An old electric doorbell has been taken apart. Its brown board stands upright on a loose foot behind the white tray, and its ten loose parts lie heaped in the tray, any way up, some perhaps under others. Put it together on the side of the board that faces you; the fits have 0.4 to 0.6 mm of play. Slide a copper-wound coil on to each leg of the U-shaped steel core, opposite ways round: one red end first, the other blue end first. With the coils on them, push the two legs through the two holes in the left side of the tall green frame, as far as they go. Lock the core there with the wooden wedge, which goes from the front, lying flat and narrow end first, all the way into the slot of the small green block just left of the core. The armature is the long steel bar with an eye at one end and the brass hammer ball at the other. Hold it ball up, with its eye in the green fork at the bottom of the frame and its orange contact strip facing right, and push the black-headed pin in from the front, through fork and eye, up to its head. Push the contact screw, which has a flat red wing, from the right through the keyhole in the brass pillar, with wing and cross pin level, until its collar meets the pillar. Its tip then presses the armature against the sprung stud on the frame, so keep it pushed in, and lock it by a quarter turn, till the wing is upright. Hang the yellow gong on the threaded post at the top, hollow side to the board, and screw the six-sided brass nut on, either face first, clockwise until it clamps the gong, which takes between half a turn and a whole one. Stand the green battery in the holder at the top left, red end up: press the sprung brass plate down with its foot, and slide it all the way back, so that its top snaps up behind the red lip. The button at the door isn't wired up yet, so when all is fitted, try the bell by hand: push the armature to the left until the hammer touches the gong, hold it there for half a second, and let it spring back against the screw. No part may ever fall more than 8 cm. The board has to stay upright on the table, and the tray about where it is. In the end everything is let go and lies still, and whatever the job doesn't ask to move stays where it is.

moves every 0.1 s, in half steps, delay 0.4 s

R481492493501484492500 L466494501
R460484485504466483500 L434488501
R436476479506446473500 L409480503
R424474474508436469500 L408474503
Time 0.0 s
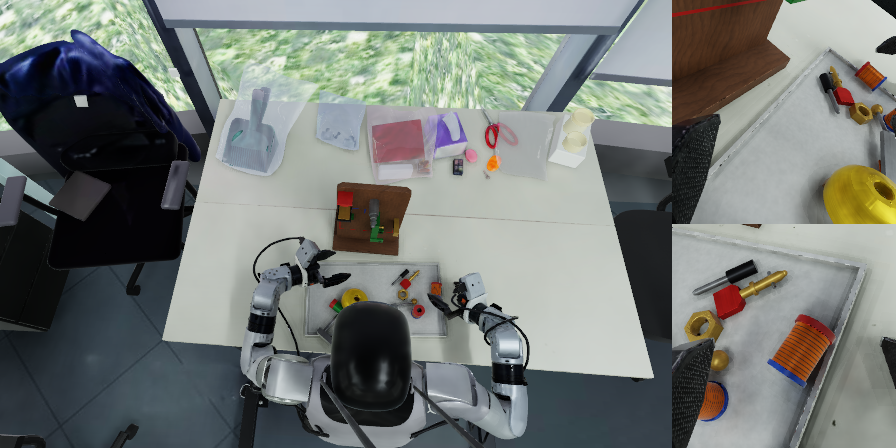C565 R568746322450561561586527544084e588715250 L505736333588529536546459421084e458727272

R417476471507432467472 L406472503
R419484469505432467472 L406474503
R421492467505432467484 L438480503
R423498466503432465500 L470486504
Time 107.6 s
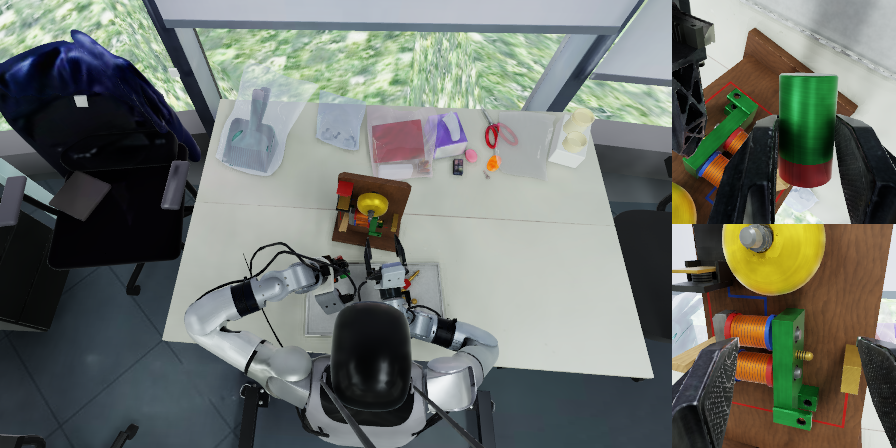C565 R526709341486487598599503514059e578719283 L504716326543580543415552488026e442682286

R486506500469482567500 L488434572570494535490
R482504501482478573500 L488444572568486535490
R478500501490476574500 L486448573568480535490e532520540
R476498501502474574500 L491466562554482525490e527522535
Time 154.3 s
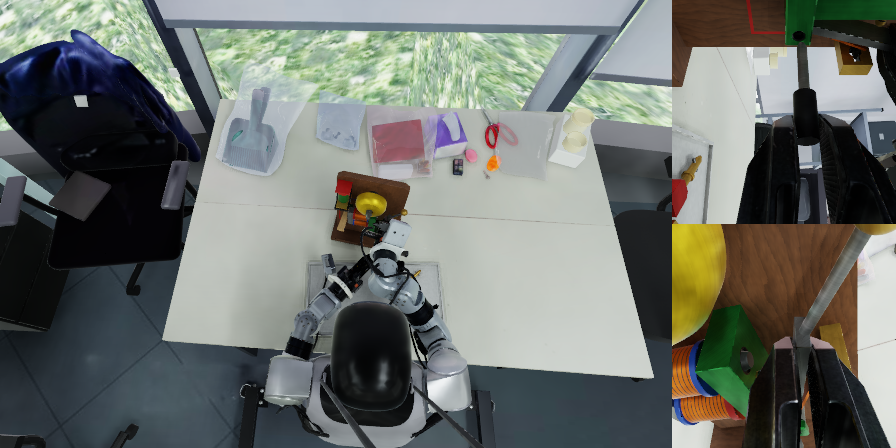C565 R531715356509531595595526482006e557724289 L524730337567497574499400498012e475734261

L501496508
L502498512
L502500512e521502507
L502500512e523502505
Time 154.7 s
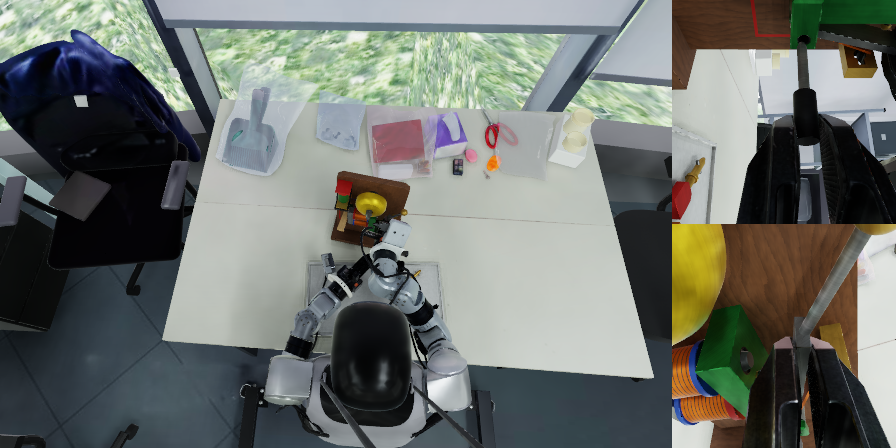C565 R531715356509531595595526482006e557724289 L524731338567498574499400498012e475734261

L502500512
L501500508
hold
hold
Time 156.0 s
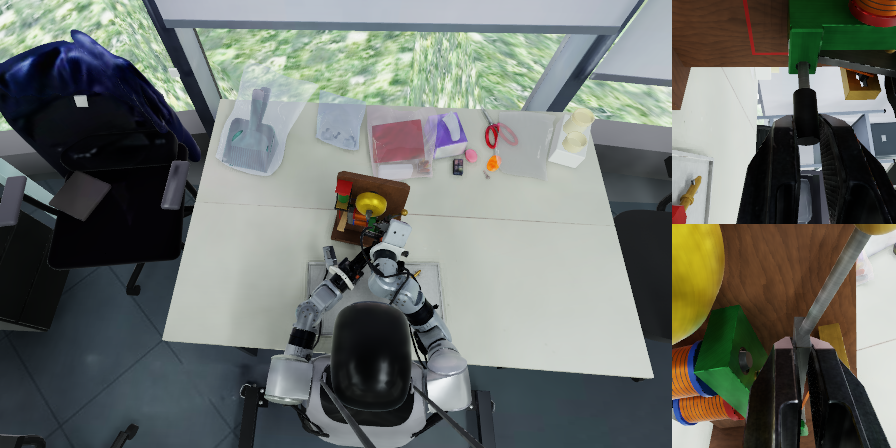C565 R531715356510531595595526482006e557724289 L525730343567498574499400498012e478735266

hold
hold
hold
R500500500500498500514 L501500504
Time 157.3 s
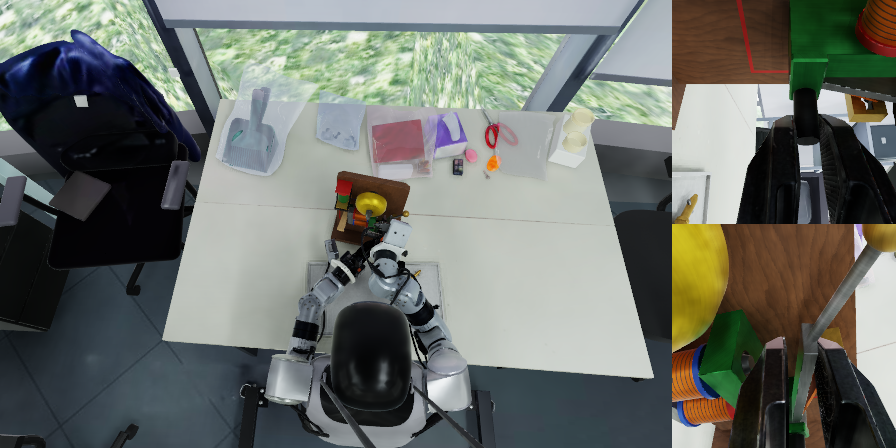C565 R531713355510530595595526482013e557725289 L526730347567498574499400498012e481734270

R501500480 L499498504
R497500480e478508485 L499498504
R493502481e473510484 L499498504
R499502482 L499498504
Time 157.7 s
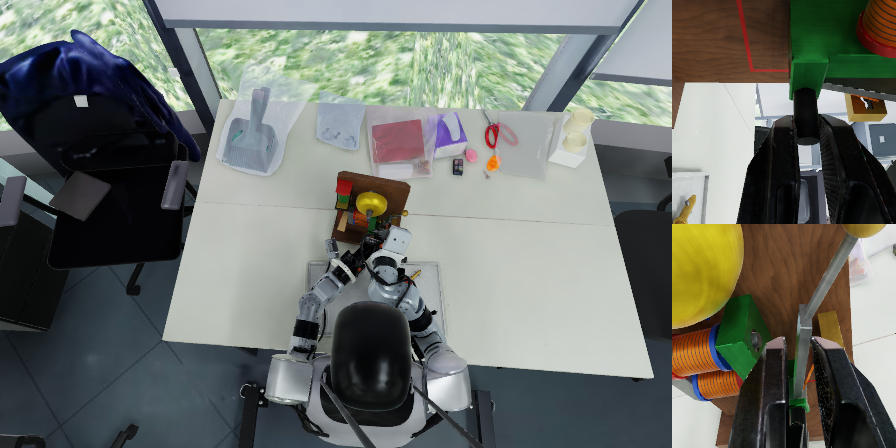C565 R530712351509530595595526483013e554726286 L526730347568497574498400498012e481734270

R502502488 L499498504
R501504492 L499498504
R499506496e489502493 L499498504
R497508496e489502493 L499498504
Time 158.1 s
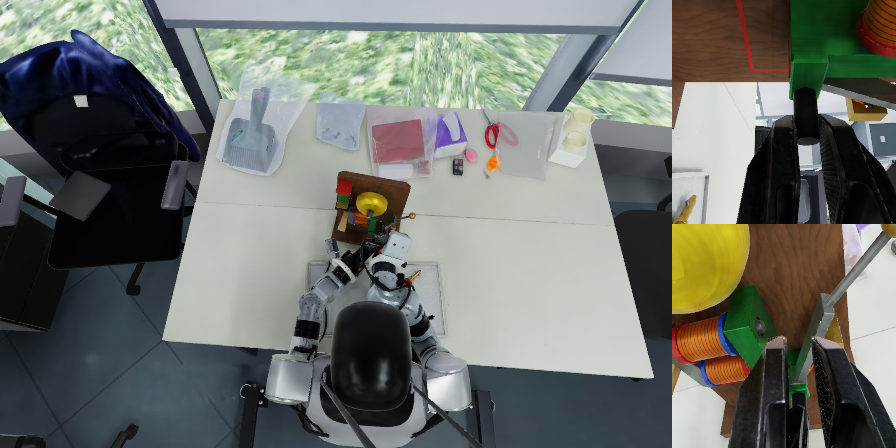C565 R529711348508530595595527483013e552727284 L526730347568497573499400498012e482734270

R500508498 L499498504
R500506498 L499498504
R498506498 L499498504
R498504498 L499498504
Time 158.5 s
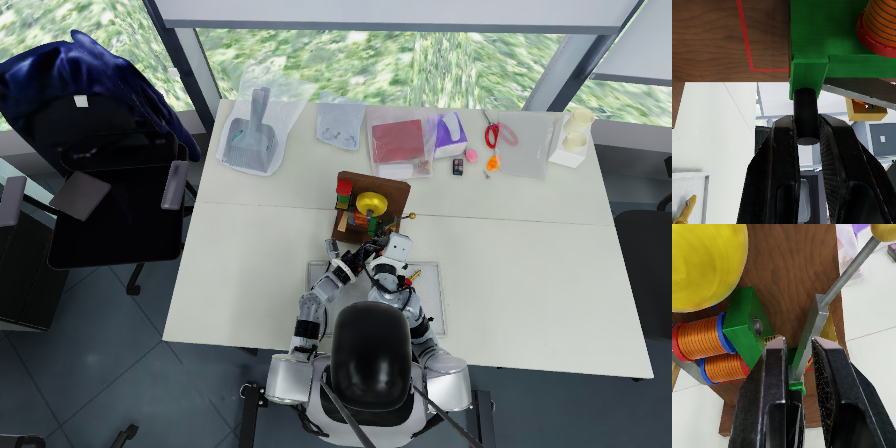C565 R530711347509530595595526483013e551728284 L526730347568497573499400498012e482734270

R498502498 L499498504
L499498504
L499498504
L499498504
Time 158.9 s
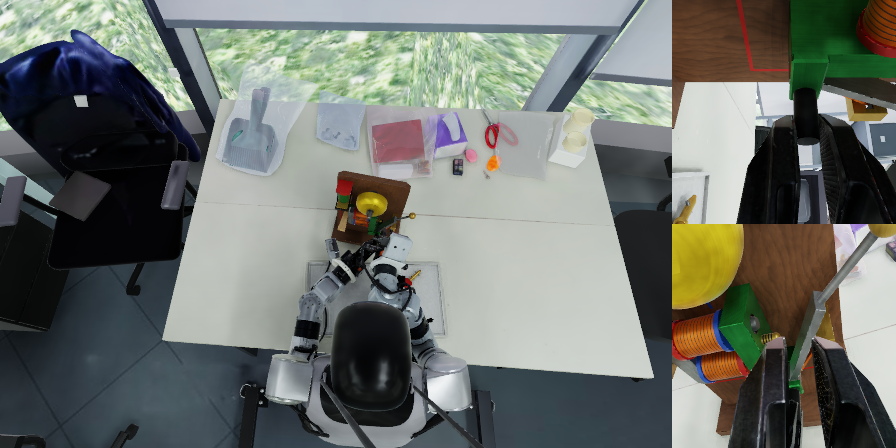C565 R530711347509530595595526483013e550728283 L526730347568497573499400498012e482734270

L499498504
L499498504
R528506486497492496500 L499498504500498502514
R559514472495482491500 L499498504500498502508
R589518457494470487500 L500498502500500500505
R600516448494462485500 L503500495
R607512443496460484500 L491502481
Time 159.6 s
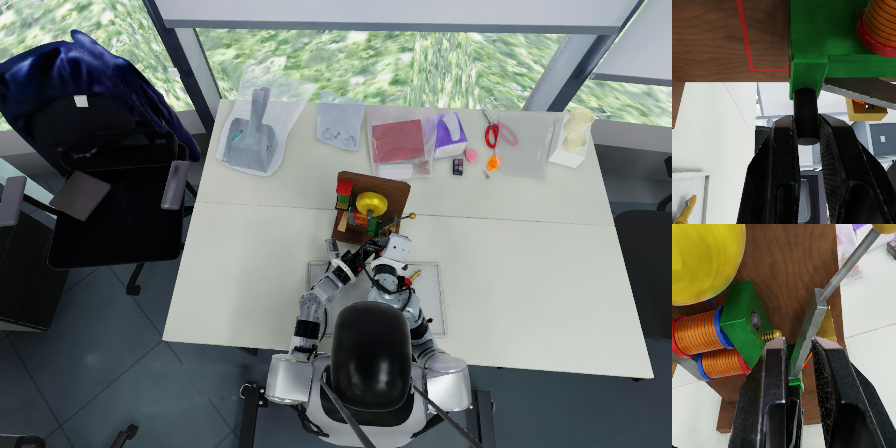C565 R530712346509531595595525483013e552728282 L526730348568498573499400498012e482734270

R605510443496458488500 L475502467
R611506444496460488500 L466496456
R618504447498462486500 L464492457
R630504449499466482500 L488496459504510514500e492502473
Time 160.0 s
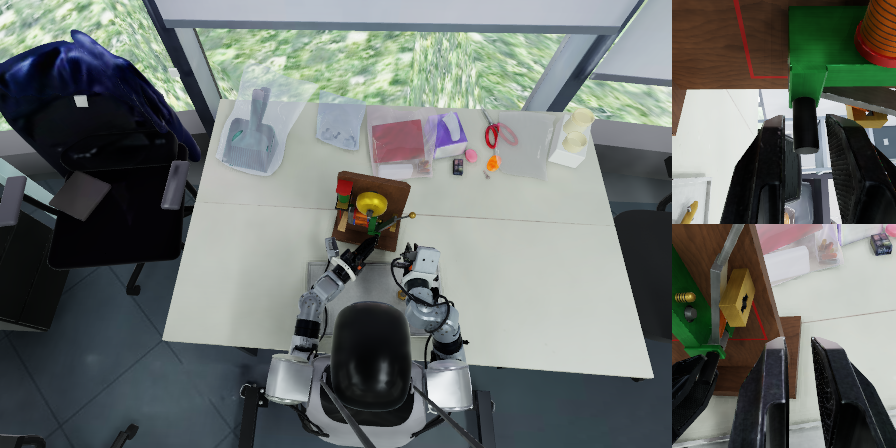C565 R547717339497536593599515498013e568728272 L526731348567499574500400498020e482734270

R636506451499468480500 L513502460506518529500e492500489
R618500461503472481500 L532514455509528549506
R599496470504478483500 L541524450510534559506
R561492485505488489500 L548524451511538563500
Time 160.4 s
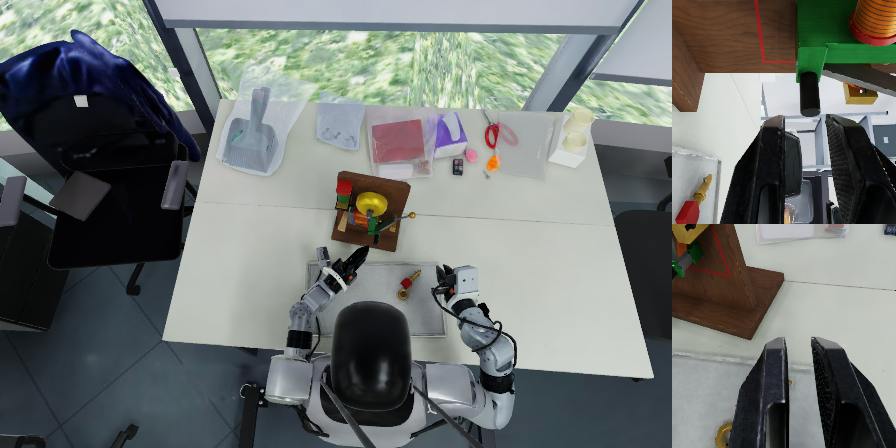C565 R565722327474543587597510524013e584720251 L520731341568500574501400499020e479735264

R536490495503498492500 L548524457511538563500
R518490499503502495500 L545526463509538565500
R516490500503502495500 L544530468507538566500
R514490500 L544530470507538564500
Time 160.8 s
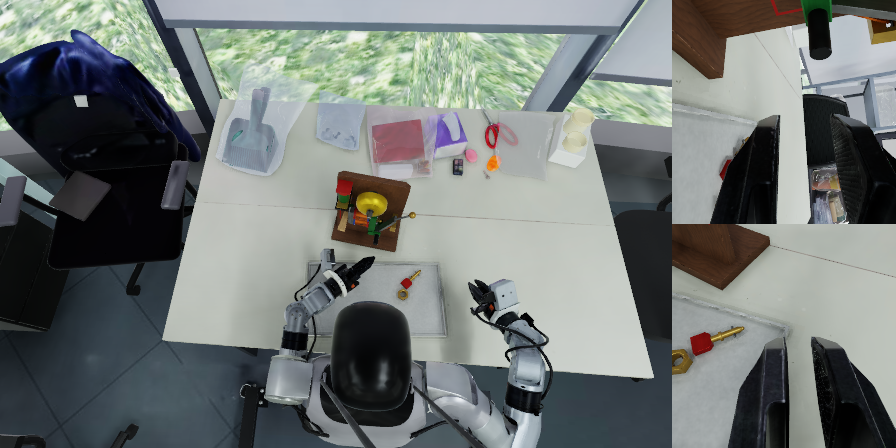C565 R582724320463546581591503540013e587710240 L525733335576516562528404491025e477734265

R516492500 L542532472505538564500
R512494500 L539536476505536566500
R506496499 L538536481503536564500e552464567
R502498500 L538536487503536564500e562456564
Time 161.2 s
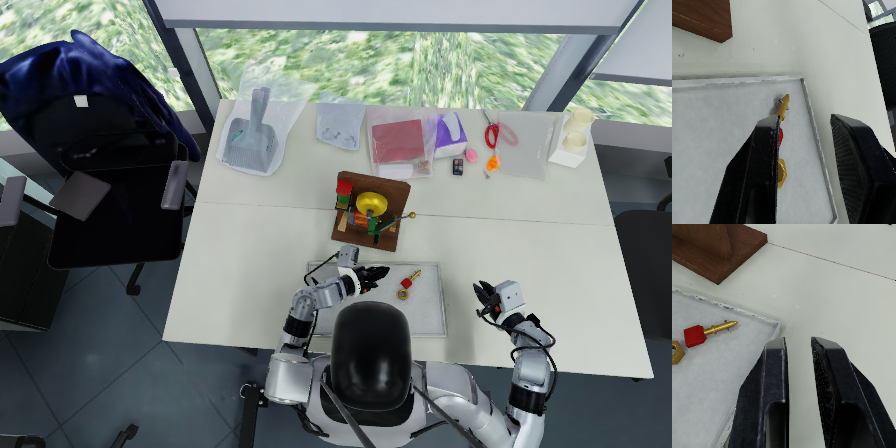C565 R583724320462546580591501542013e588709240 L533736330577543547559424474025e476732276

L535536493503536566500
L531538504506534568500
L532538510505534566500
L522534513504528558500
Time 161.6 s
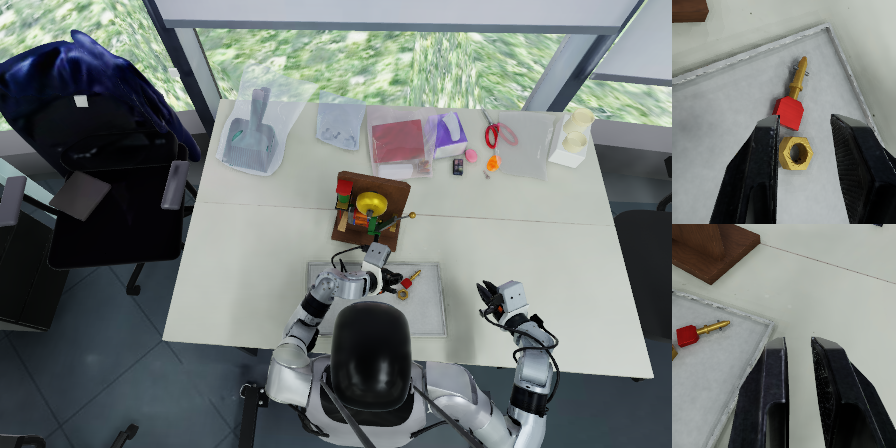C565 R585723320464546581591500541013e588709239 L541740327564569534575453454025e482726289

L510534517503520550500
L497526510498508529500
L491518507498500514500
L492508503
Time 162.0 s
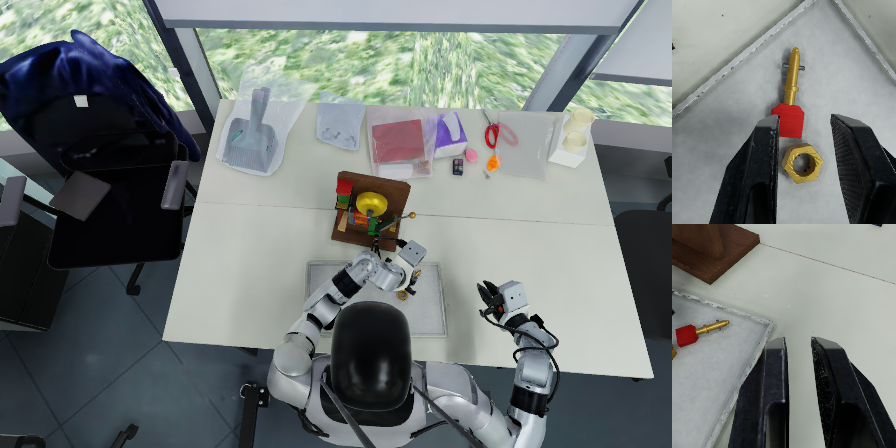C565 R585723320464546581591500541013e588709239 L549743328541587527574486434025e494713300

L495502505
L497500505
L499500504
L498500502
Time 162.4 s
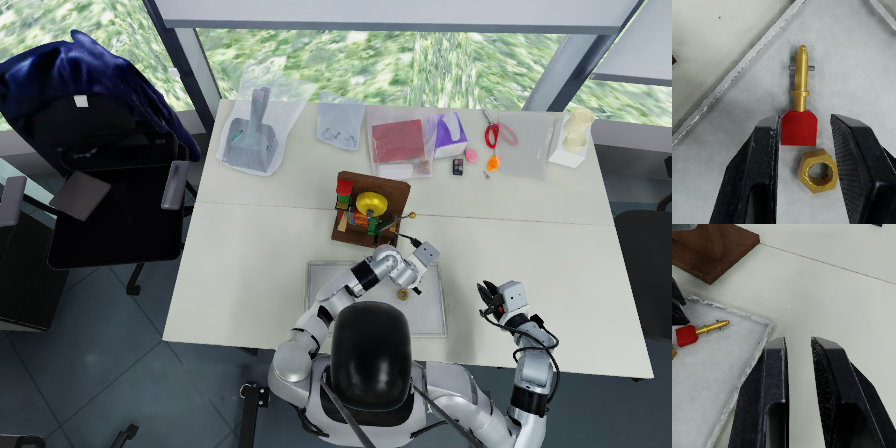C565 R585723320464546581591500541013e588709239 L550747329528593525570498429025e501705302

L498498502
L500496502
hold
hold
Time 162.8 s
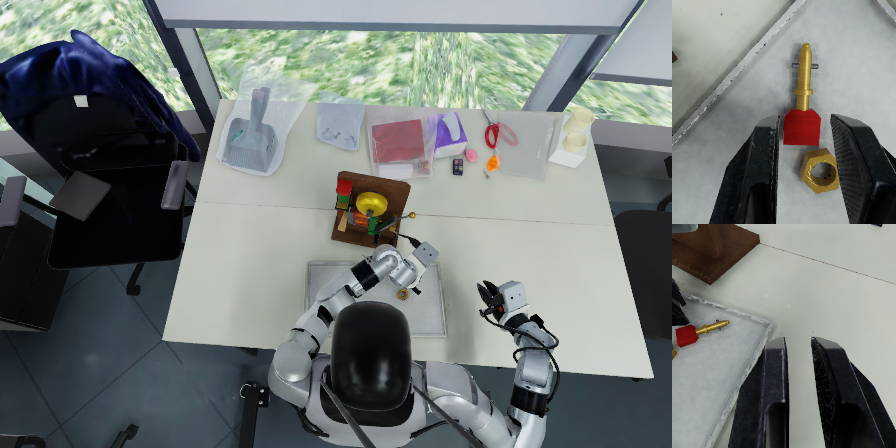C565 R585723320464546581591500541013e588709239 L550747329527593525570498429025e501705302

hold
L511518505502504500500
L519536509504508499500
L517548518505504503500
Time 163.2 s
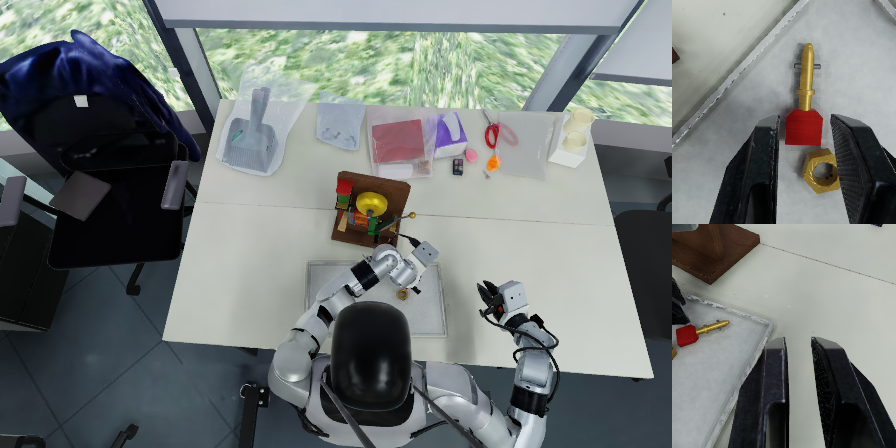C565 R585723320464546581591500541013e588709239 L550747329527593525571498429025e501704302

L512548516505502503500
L506542515
L502536516
L500522512
L497512510
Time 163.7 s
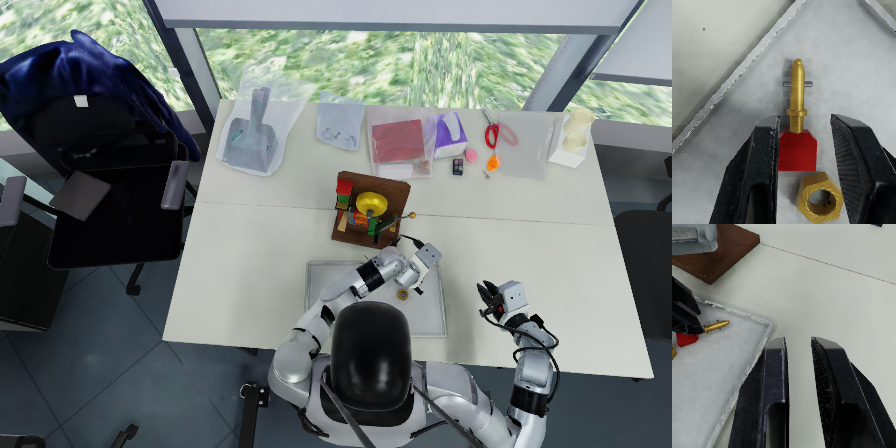C565 R585723320464546581591500541013e588709239 L553752330529593524568498427025e503703302

L497506505503500504475
L495506505503500504475
L496506501500500502488
L496504501500500502490
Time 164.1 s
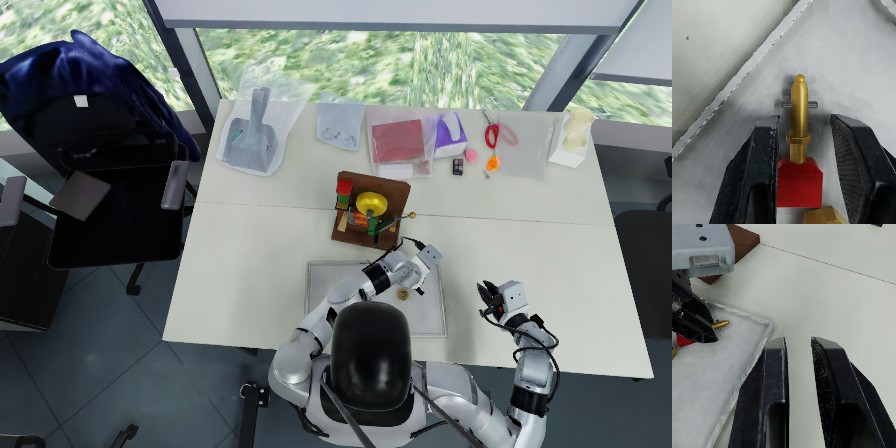C565 R585723320464546581591500541013e588709239 L555757332529592525568498427025e506701301

L494504501500500502490
L496504501500500502490
L498484498
L494464501
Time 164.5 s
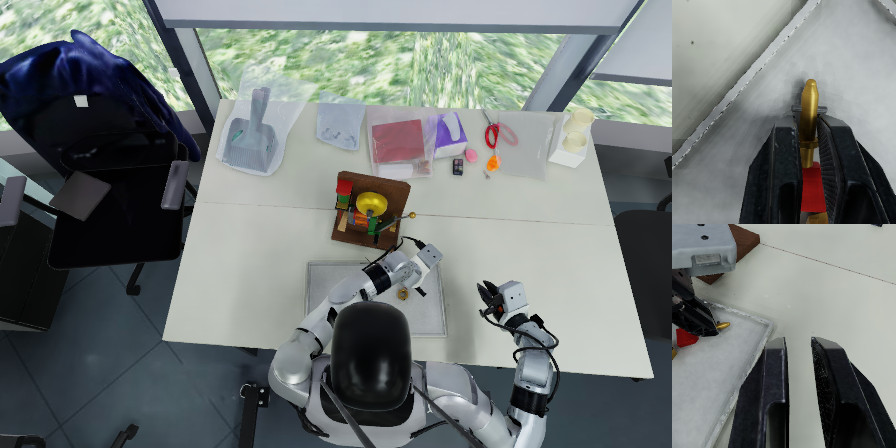C565 R585723320464546581591500541013e588709239 L555757332529592526568499427010e507701301

L499446496
L511434494
L511452494
L509474495
L507488495
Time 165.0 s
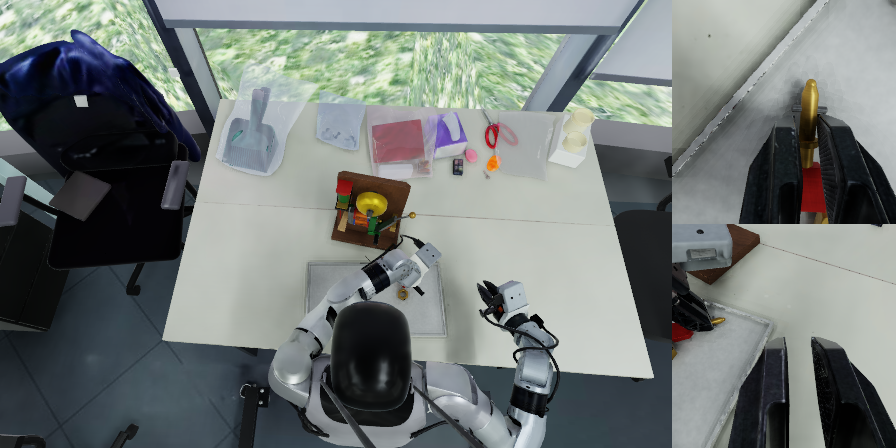C565 R585723320464546581591500541013e588709239 L553755333526593527569502427010e506700301

L508488497
L508490497
L506492497
L506492499
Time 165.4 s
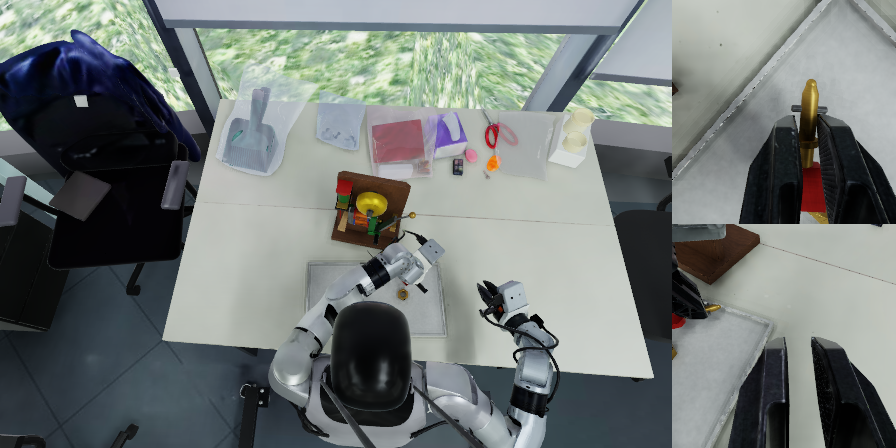C565 R585723320464546581591500541013e588709239 L553749332526593526568501427010e506698302

L504494499
hold
hold
hold
